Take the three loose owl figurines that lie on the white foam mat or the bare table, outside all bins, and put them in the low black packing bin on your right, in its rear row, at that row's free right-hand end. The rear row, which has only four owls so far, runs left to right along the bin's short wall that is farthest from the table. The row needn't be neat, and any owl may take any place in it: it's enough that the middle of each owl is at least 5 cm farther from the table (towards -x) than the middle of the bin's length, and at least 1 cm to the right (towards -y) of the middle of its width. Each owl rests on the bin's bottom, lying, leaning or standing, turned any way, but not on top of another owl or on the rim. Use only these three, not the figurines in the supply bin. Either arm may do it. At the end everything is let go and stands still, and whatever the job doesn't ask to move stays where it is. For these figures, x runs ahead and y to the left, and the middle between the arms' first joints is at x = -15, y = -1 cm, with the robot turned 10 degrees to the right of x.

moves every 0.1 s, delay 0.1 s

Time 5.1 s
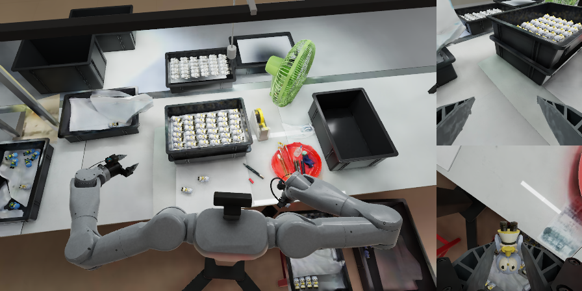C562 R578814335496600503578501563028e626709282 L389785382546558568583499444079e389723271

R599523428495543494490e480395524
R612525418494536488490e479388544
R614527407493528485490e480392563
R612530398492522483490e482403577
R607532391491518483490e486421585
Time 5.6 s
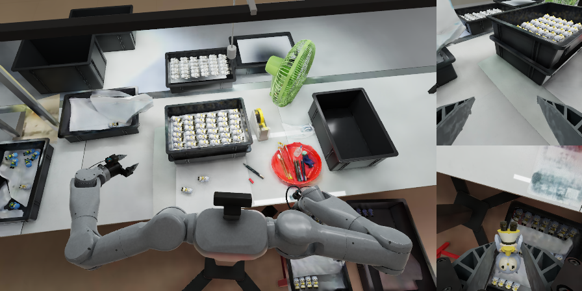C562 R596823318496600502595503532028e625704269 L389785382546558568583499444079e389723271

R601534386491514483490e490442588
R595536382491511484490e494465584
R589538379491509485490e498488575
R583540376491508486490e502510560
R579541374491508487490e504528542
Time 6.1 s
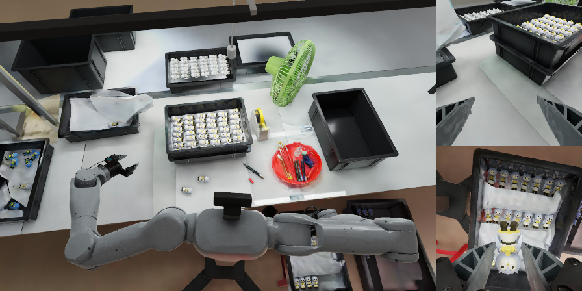C562 R618833292508600496598493518028e624696275 L389785382546558568583499444079e389723271

R573542374490509488490e506542520
R565541377490509489490e506551498
R552541397492506493490e504553478
R533540430495503498490
R518535469
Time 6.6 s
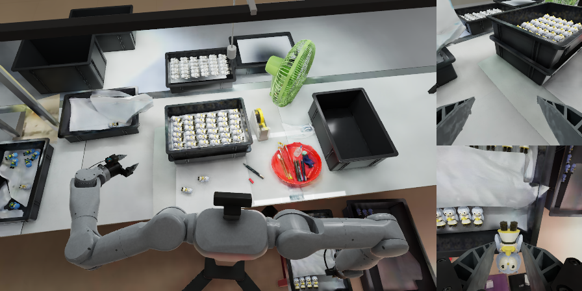C562 R644851248520597484598482510028e626711277 L389785382546558568583499444079e389723271

R512528482
R504516493
R500506499
R498502502
R500501502
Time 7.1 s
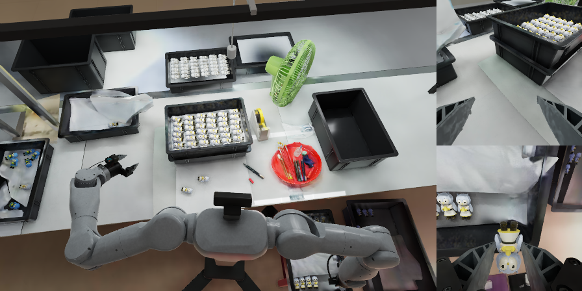C562 R647858243520597483598482509028e624722271 L389785382546558568583499444079e389723271

R500501502
R499501502
R499501501
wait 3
R506516502501499494490
R512533503501498488490
R509548503501499489490
R508554503502499491490
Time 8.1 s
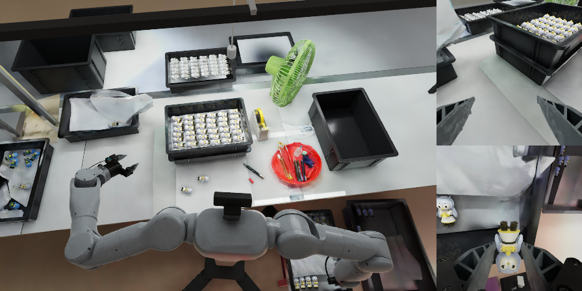C562 R652868244532593485594469512028e620731267 L389785382546558568583499444079e389723271

R507549502502500494490
R503543501
R502531501
R500522500
R498517500
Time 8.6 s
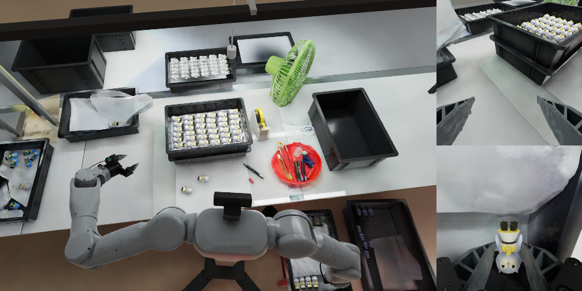C562 R656886244537592486593464512028e609753263 L389785382546558568583499444079e389723271

R499516500
R498510501
R498504501
hold
hold
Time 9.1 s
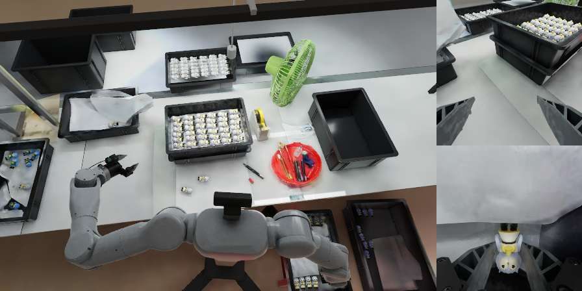C562 R655890245537592487593464511028e603759264 L389785382546558568583499444079e389723271

hold
R500500499499500500514
R500500499499500500507
R500500500500500500505
hold
hold
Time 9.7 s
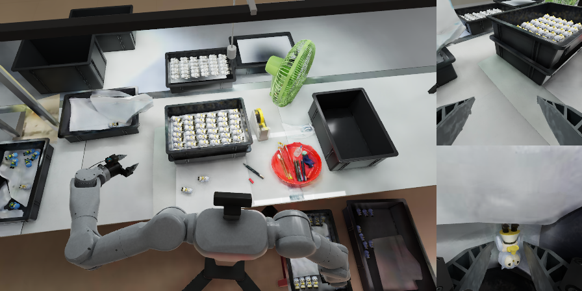C562 R655890245537592486593464511035e605756264 L389785382546558568583499444079e389723271

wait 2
R494484502
R488469504
R484450506
R482440508
R477438513
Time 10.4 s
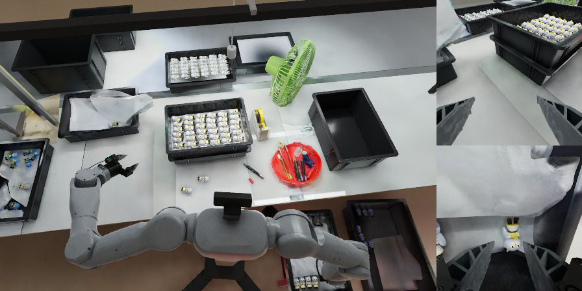C562 R647875248537592487593464510035e617739266 L389785382546558568583499444079e389723271

R477439516
R474443523
R473446528
R470450536500497504500
R468453541501496506500
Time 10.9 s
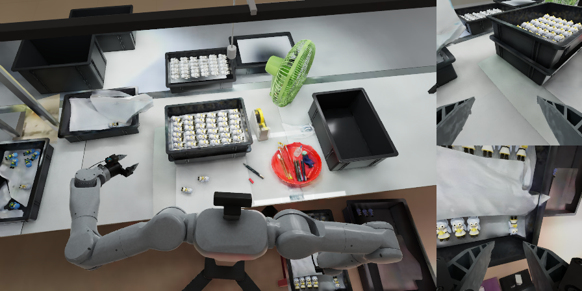C562 R633848260535593486593466512035e625712277 L389785382546558568583499444079e389723271

R468458548502495508506
R467462552503493510506
R468467556503493509507e493461507
R468471558503494508500e493469499
R466474564505496509505
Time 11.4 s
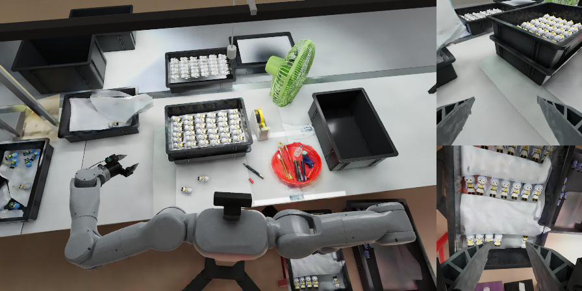C562 R616831284520598492596481520043e624694285 L389785382546558568583499444079e389723271

R466475564504495508500
R463477560503495508505
R459478559504495509500
R454479555504495509500
R449481552504495508500e508529488
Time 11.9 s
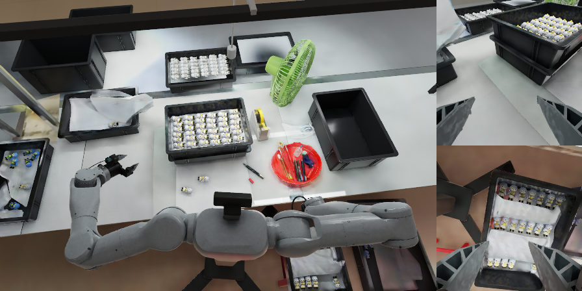C562 R598820313507600497596495527048e623693283 L389785382546558568583499444079e389723271

R444484548503490507500e510550489
R438485548503485506500
R433487544502482504500
R430489539502481504500
R447490531502483502500e493525550
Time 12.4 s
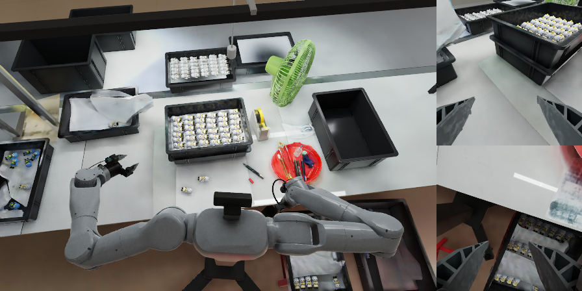C562 R575815329499600498591501542048e625714284 L389785382546558568583499444079e389723271

R436485540503476500500e485517578
R422483546503471498500e473513603
R411481550503466496500e458506623
R406480551504463495500e442495631
R408480550506464494500e428481625
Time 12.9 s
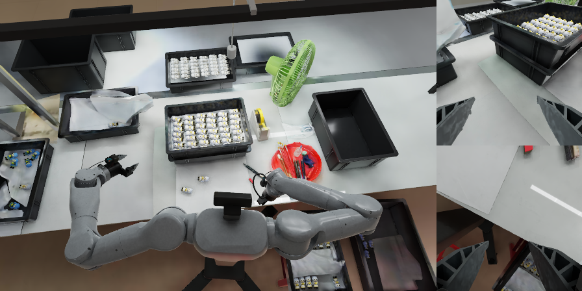C562 R547813340495600496576506564048e616722307 L389785382546558568583499444079e389723271

R415482544506469495500e421471601
R424487535504475498500
R429491527502478499500
R432492526502479499500e418461539
R432492526502479499500
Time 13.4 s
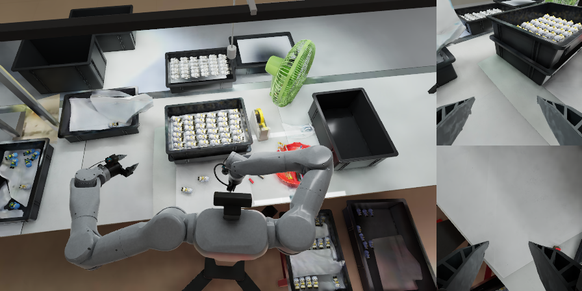C562 R510807357499600498542502591048e581711345 L389785382546558568583499444079e389723271

R433492527502480499500
R432492524502481499500e417476505
R438500522502482499500e423488498
R443508521502483499500
R464518512501491499500
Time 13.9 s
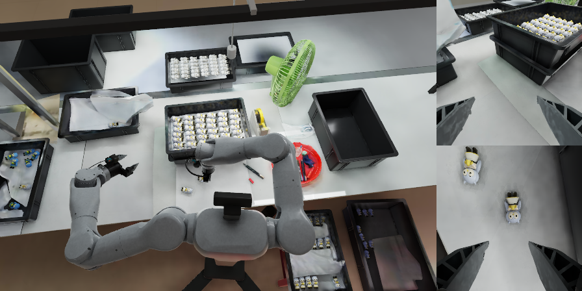C562 R479806370500600500511500599048e547701351 L389785382546558568583499444079e389723271

R479524504
R493518499e481505495
R497507498e488497496
hold
hold
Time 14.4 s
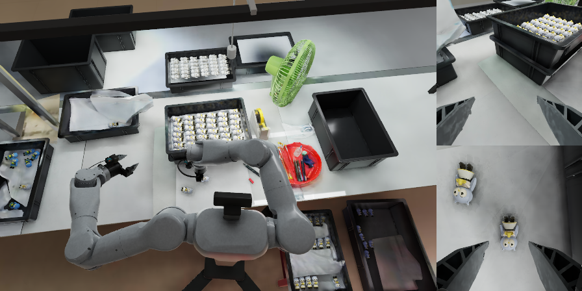C562 R474812371500600500509500600048e535705349 L389785382546558568583499444079e389723271

hold
hold
R502513499
R505527497
R504532495
R501528496
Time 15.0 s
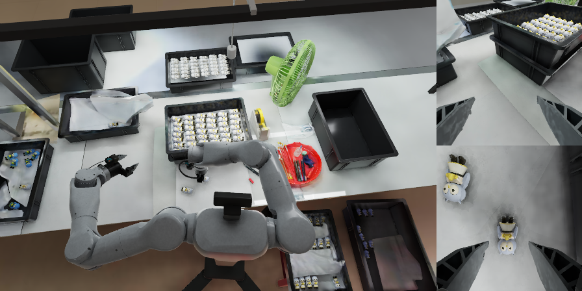C562 R475820371500600501509499600048e534708349 L389785382546558568583499444079e389723271

R500522498
R500518498
R500510498500501500460e494504498
R499504498500501500460e495499498
R500500501500500499464
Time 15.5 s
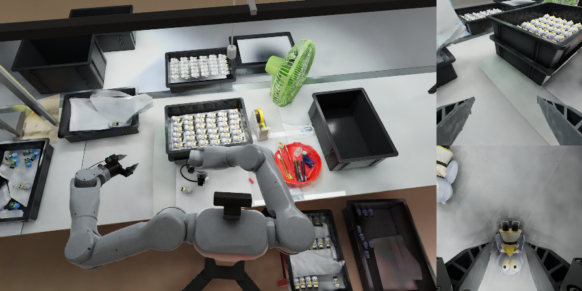C562 R475827370500600500510500599028e532713348 L389785382546558568583499444079e389723271

R500500500500500500472
R500500500500500500472
R501500499500500500472
hold
hold
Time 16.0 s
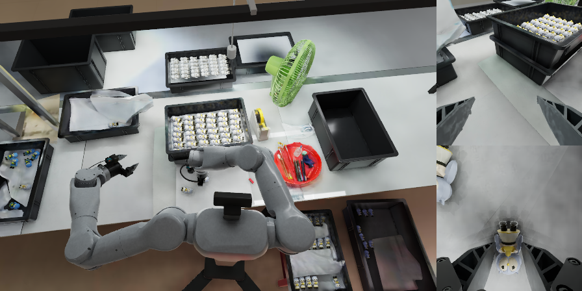C562 R475827370500600500510500600028e532711348 L389785382546558568583499444079e389723271

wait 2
R500483500
R500467500
R516457498501504500490
R533457492501508500490
R553474486500513500490
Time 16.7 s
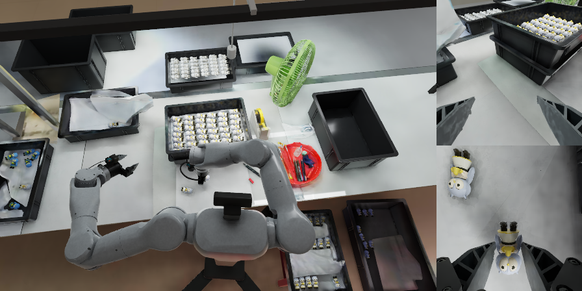C562 R481813367500600500515500599028e541702349 L389785382546558568583499444079e389723271

R564491482500518500490e548466500
R570501478499519500490e545469496
R572500481501518499490
R570501479500519500490
R569501477500519500490
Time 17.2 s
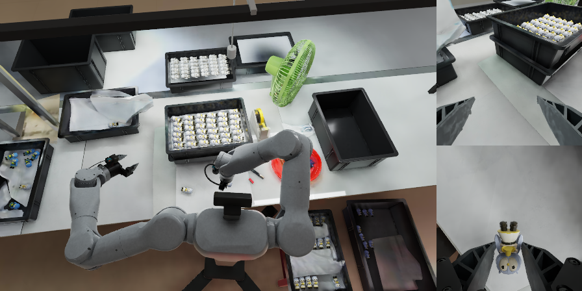C562 R513812356500600501546500589028e566690347 L389785382546558568583499444079e389723271

R569501477500519500490
R569501476499519500490
R568502476499519500490
R567502477500520500490
R567502476500520500490e563501455
